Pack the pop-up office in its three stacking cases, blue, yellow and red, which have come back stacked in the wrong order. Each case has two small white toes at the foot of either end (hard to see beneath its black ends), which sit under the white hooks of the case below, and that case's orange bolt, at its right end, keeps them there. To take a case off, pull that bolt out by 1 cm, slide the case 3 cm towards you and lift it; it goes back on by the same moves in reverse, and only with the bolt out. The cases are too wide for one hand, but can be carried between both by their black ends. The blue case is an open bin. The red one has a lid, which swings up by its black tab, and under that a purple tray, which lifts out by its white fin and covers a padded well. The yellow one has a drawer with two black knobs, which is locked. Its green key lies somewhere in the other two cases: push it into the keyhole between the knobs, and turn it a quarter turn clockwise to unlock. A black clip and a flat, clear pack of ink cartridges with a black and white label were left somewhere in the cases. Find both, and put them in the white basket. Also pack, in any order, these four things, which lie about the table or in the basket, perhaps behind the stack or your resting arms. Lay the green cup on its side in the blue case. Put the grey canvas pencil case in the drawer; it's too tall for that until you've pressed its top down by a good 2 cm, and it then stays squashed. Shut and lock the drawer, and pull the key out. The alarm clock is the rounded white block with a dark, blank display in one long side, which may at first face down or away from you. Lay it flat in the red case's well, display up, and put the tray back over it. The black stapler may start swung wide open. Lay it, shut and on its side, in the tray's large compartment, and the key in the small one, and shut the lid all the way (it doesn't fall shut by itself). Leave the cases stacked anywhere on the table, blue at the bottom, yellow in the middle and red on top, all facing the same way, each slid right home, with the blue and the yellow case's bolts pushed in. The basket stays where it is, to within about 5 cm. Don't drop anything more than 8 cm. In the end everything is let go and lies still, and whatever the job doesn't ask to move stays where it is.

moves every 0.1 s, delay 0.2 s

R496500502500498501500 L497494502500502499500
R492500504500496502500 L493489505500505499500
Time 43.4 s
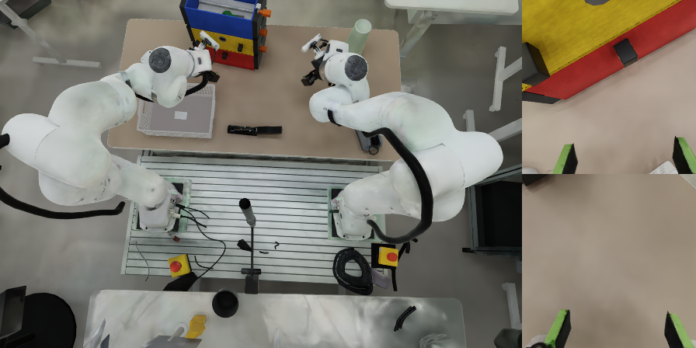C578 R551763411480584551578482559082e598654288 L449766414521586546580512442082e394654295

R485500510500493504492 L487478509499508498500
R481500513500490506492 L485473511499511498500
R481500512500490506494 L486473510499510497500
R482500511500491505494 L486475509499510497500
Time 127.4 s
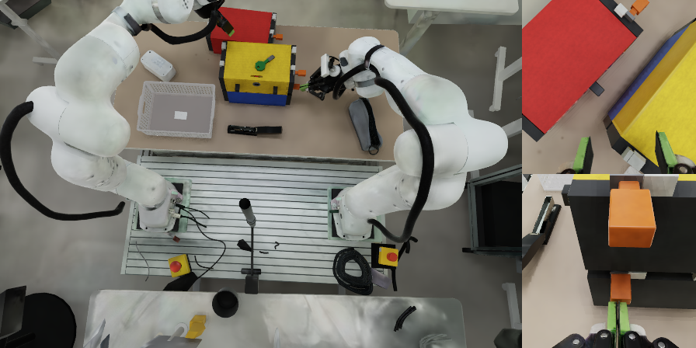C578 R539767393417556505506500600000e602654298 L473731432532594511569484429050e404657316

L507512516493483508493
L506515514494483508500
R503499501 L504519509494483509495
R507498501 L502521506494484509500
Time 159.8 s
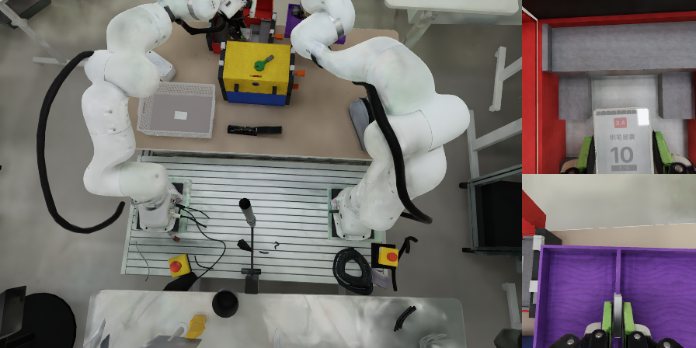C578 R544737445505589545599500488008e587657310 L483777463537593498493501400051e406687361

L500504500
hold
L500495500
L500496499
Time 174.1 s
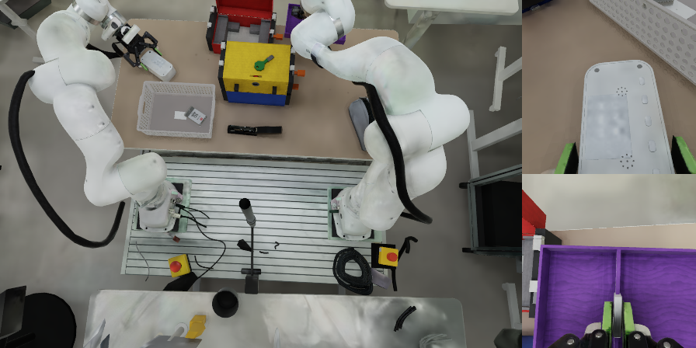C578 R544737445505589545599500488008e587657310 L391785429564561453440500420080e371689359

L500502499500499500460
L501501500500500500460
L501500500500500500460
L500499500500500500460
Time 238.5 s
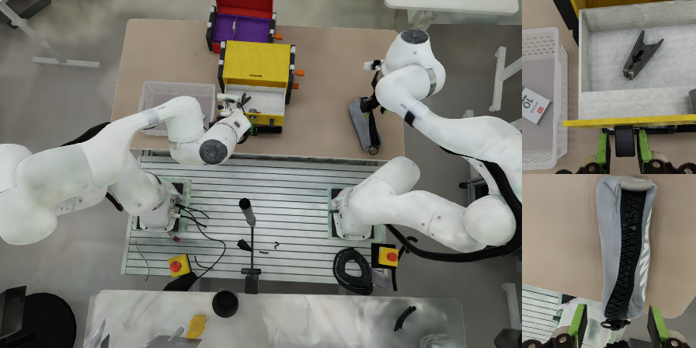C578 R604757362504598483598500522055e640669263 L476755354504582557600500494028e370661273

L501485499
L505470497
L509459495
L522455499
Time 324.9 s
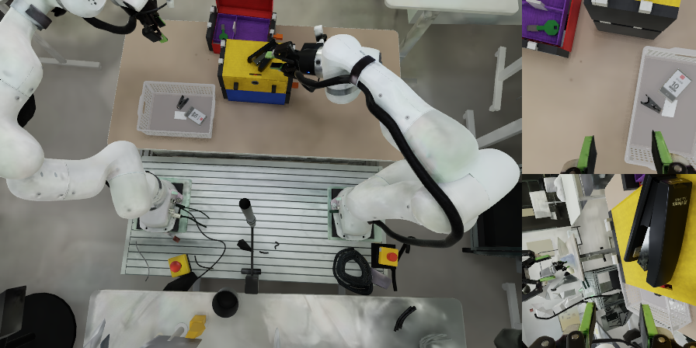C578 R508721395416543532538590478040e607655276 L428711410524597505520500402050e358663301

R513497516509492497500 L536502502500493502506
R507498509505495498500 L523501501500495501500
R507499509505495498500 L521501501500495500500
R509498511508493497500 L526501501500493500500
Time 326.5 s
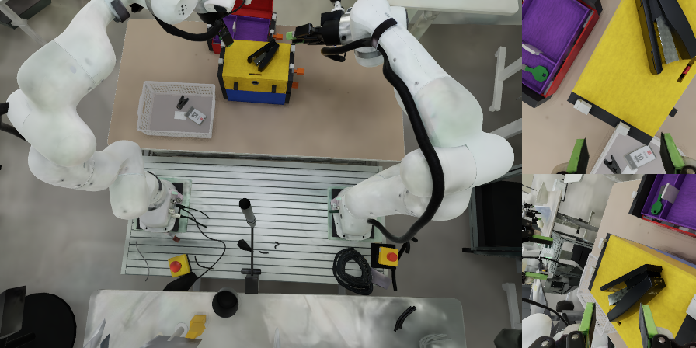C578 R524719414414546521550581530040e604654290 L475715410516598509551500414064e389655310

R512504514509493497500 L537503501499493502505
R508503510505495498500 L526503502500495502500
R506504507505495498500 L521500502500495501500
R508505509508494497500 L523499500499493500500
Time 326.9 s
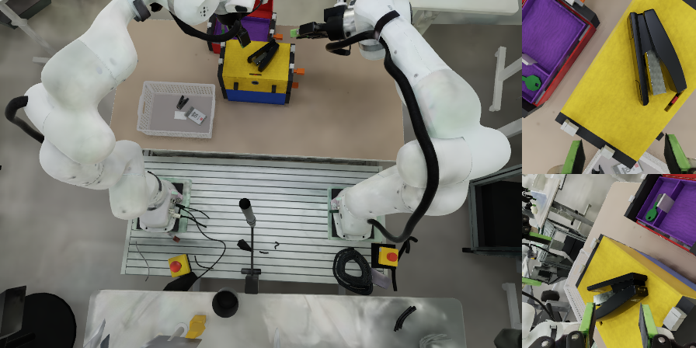C578 R528721418414547519551575542040e602654294 L486716410513599510558501418070e400655312

R512507513509493497500 L536503501499493501500
R507505509505495498500 L525503501500496501500
R507506509506494498500 L520503502500495501506
R509509511509492496500 L523505501499493500506
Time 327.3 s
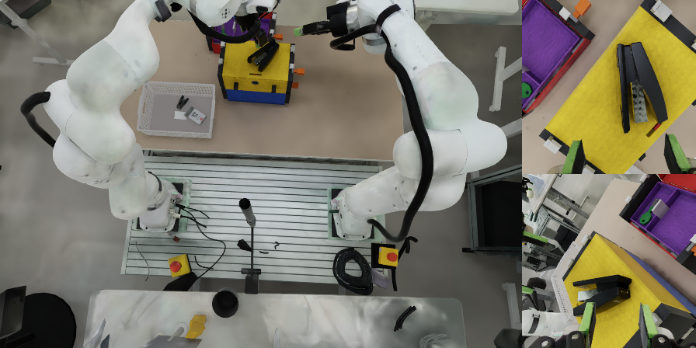C578 R531723421415549517550569553040e601654298 L498717410511599510564501423070e410657313

R511510513508493497500 L529508501499494501505
R511512514509492496500 L519521502500497501500
R512514514512490496500 L504527502
R510512511508493497500 L499523501
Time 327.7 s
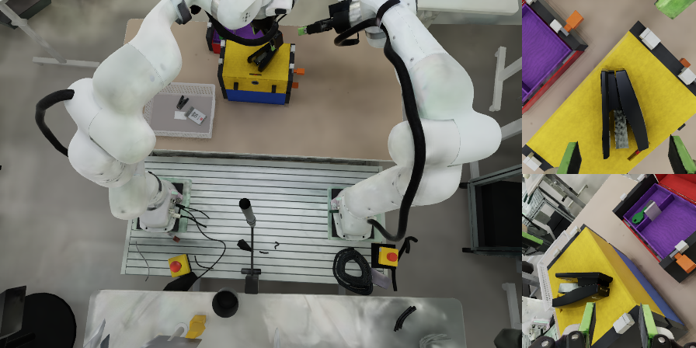C578 R535726425416551515547559565040e599655303 L506720410510599510569501428076e418659314

R509514512508493497500 L501510500
R510515513512490496500 L500497499
R515520518514489495500 L499498499
R516521519513488495500
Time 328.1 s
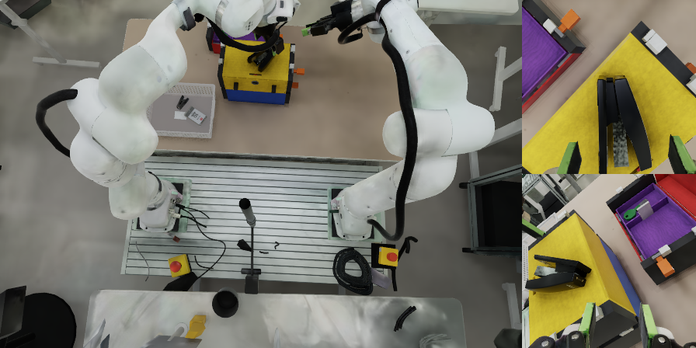C578 R539732430417555512542546578040e597656309 L507726410510599511569501428076e419659315

R514519518513489495500
R514518517513489495500
R509512510508493497500
R508510508507494498500
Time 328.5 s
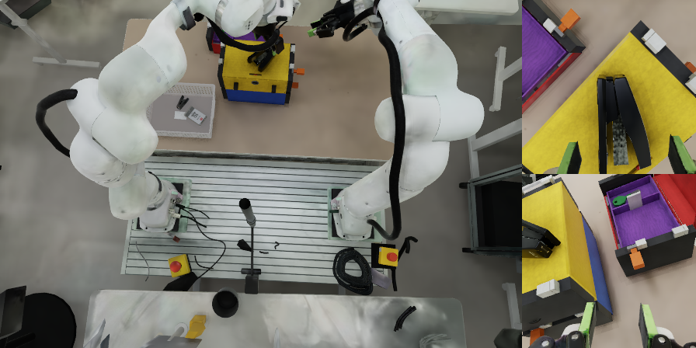C578 R546741438420560510529523593040e595659318 L506726410510599510569500428076e419659315

R508509509509493497500
R510514512508493497500
R505508507504496498500
R503504505503497499500
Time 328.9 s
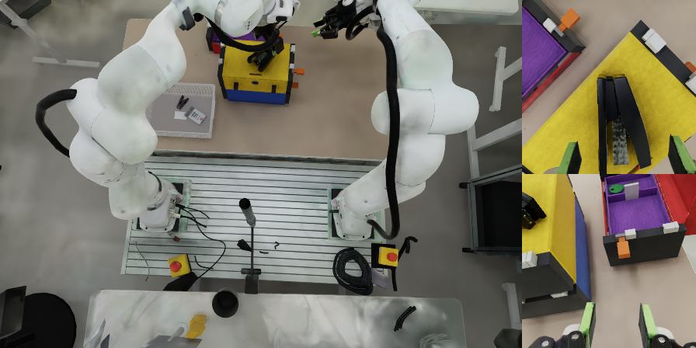C578 R550746442422562510521512597040e594661322 L506726410510599510569500428076e418659314

R505503504504497499500
R506507506504496498500
R504507506504497498500
R503505504503497499500
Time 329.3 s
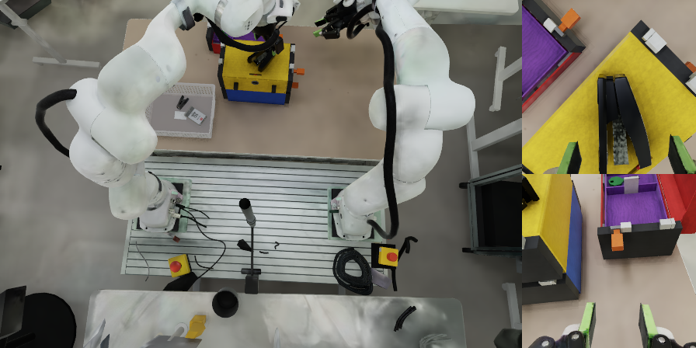C578 R552748444423563509517506598040e594663325 L506726410510599510569500428076e418659314

R504504504504497499500
R504505504503497499500
R502504504
R501502501
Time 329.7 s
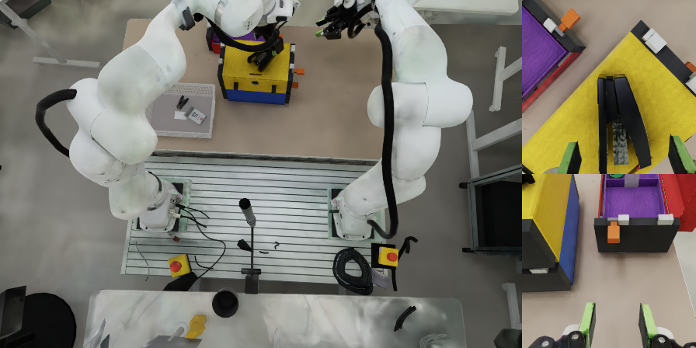C578 R553750445423564509513501599040e593663327 L506726410510599510569500428076e418659314

hold
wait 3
L498504499
L497509497
L496517497
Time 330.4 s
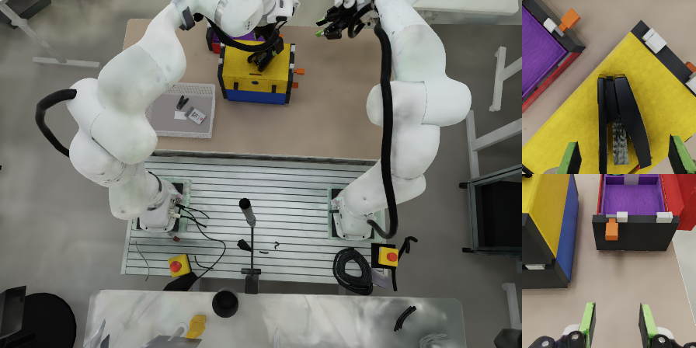C578 R553750446424564509512501599040e593664328 L506727410510599510569501428076e418659314

L498522498499501500500
L499525500
L502524501
L502515501
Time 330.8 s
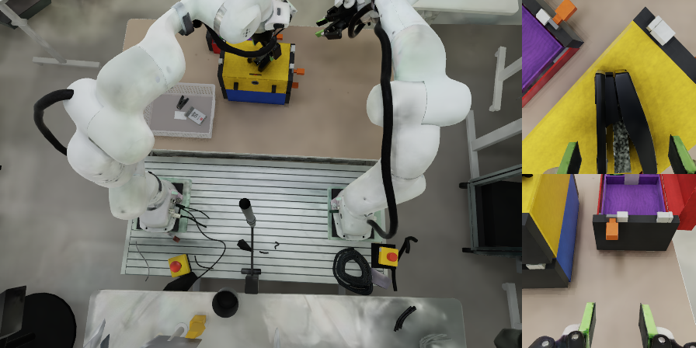C578 R553750446424564509512501599040e593664328 L505734409510599510569500428076e417659314

L501508501
L501503501
L500503501
L501503501
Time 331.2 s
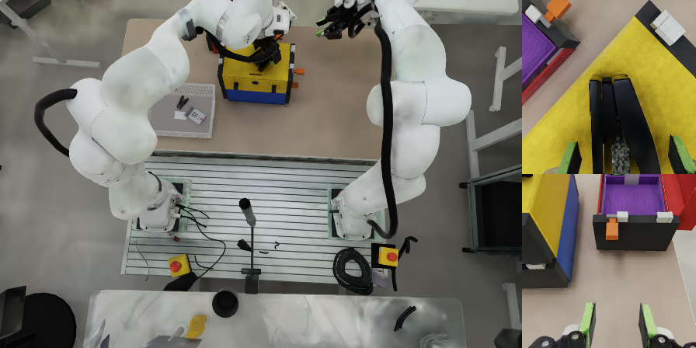C578 R553750446424564509512501599040e593664328 L505739409510599510569500428076e418659314

L501501501500500500460
L501500501500500500460
L501500500500500500460
L501500500500500500460
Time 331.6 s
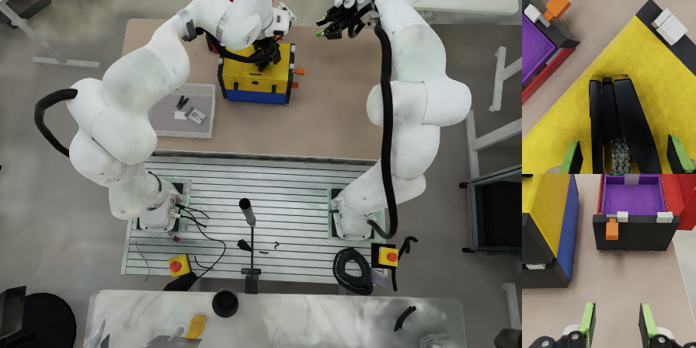C578 R553750446424564509512501599040e593664328 L505740409510599510569500428065e418659314

L501500500500500500460
L500502500500500500460
L500502499500500500460
L500502499500500500460
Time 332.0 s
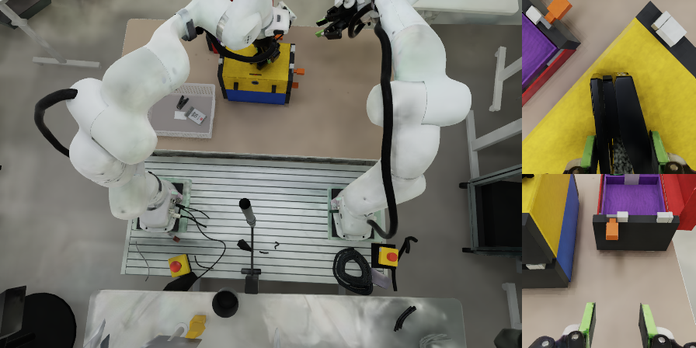C578 R553750446424564509512501599040e593664328 L505739410510599510569500428046e418659314

L500502499500500500460
L500502499
L500502499
L500502499
L500502499
L500500499
L500497499
L500485499
L500472499
L499476500
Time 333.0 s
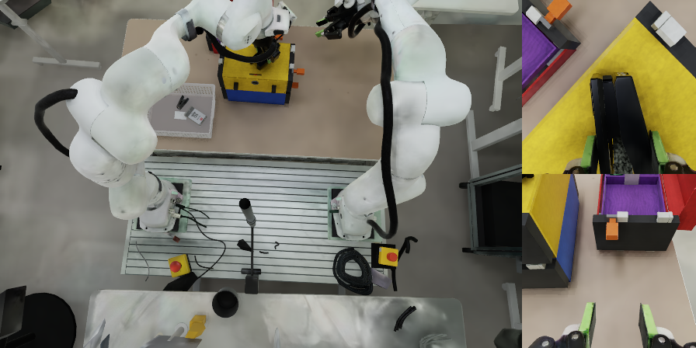C578 R553750446424564509512501599040e593664328 L505739409510599510569500427046e418659314

L498490501
L499502501
L501499501
L500496500
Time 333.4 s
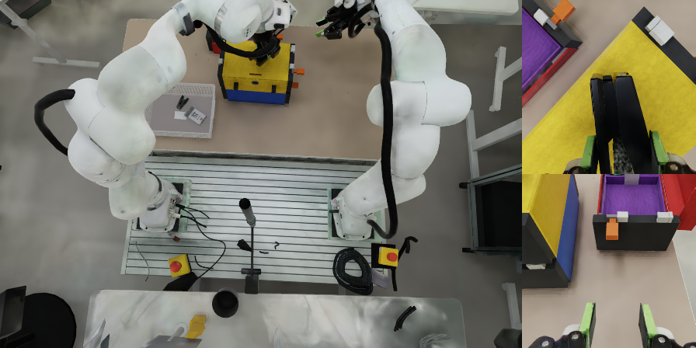C578 R553750446424564509512501599040e593664328 L505733409510599510569500428046e418659314

L500496500
L499497500
hold
hold
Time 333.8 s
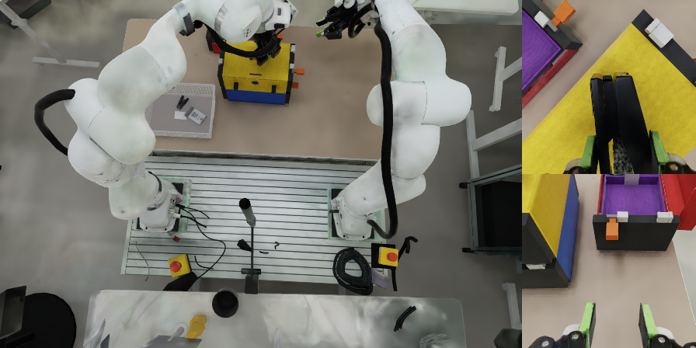C578 R553750446424564509512501599040e593664328 L505733409510599510569500428046e418659314

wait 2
L498499506500502500490
L496497513500504500490
L493495525500508500490
L491495532499511500490
L493496529499510500490
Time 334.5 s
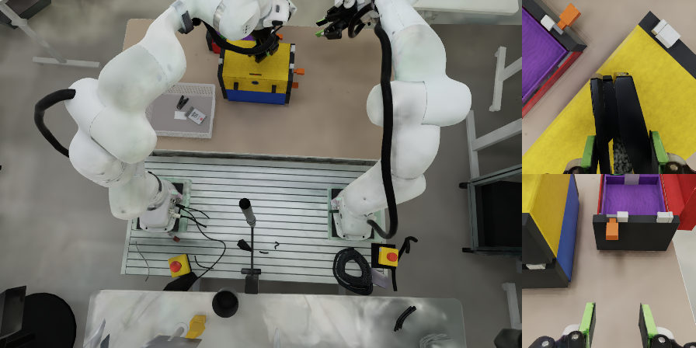C578 R553750446424564509512501599040e593664328 L503731414510599510564501423046e420660316

L493498529499510500490
L493498530500511500490
L490500535500511500490
L491501535499511499490
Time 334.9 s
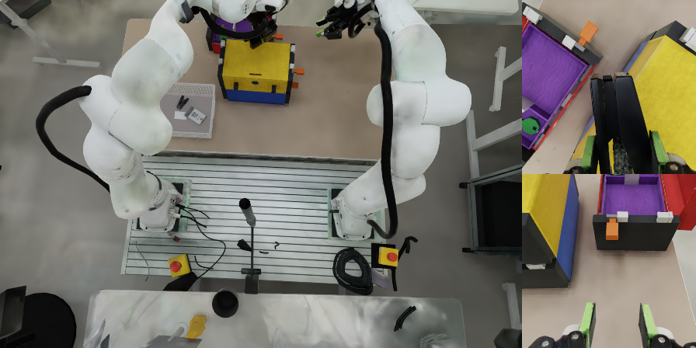C578 R553750446424564509512501599040e593664328 L500730425511599508554501416046e425663321

L493501533499512499490
L492501533499511500490
L492505532500512500490
L493510532500513499490
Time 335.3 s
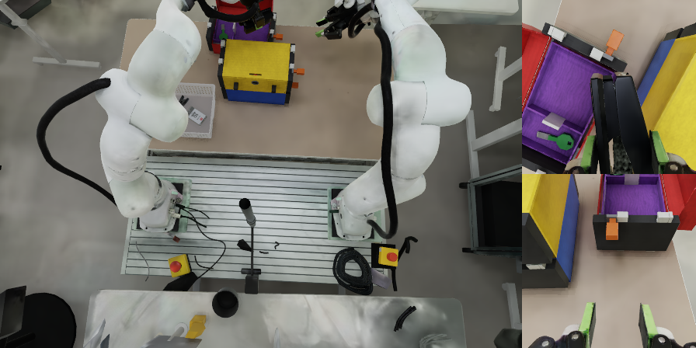C578 R553750446424564509512501599040e593664328 L496730439512599506539500408046e431670330

L493512527500511499490
L494517523499511499490
L496521521499513500490
L496522520499511499490
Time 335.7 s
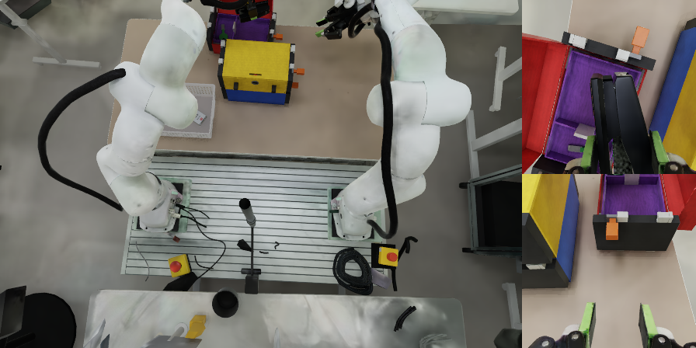C578 R553750446424564509512501599040e593664328 L493735452513599503521501402046e434680341

L496525517500510499490e495515519
L498526512500511499490
L496531513500511500490
L496535514500510499490
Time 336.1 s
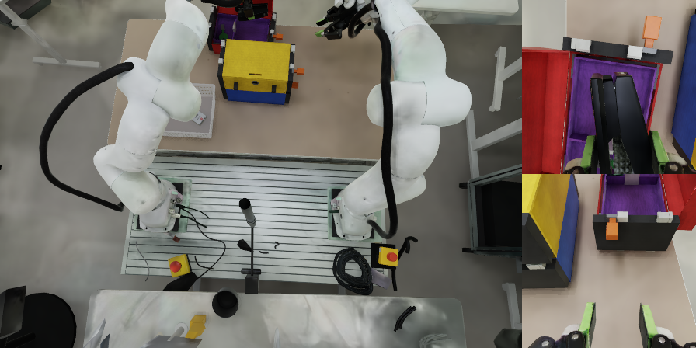C578 R553750446424564509512501599040e593664328 L491744458514599501507500400046e434686348

L499533513500510499490
L498529510500508499490
L499531508500505499490
L500532505500503499490
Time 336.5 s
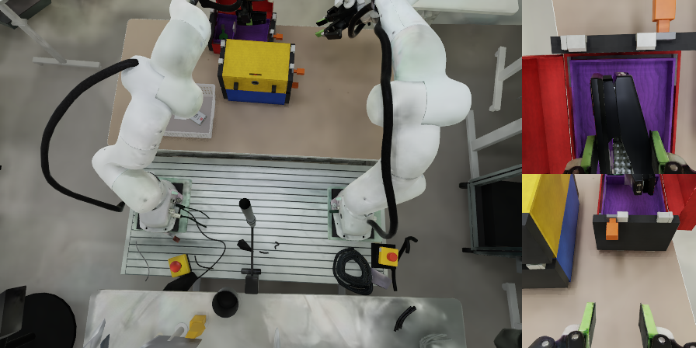C578 R553750446424564509512501599040e593664328 L490757462513599499492500400046e434691352

L501532501
L501529501
L501520501
L500514501
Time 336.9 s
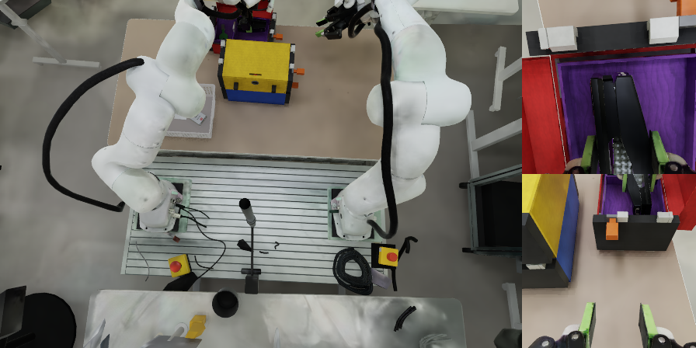C578 R553750446424564509512501599040e593664328 L490771464513599498488500401046e436695354

L500507501e496499502
L501503501
L500503501
L500503501
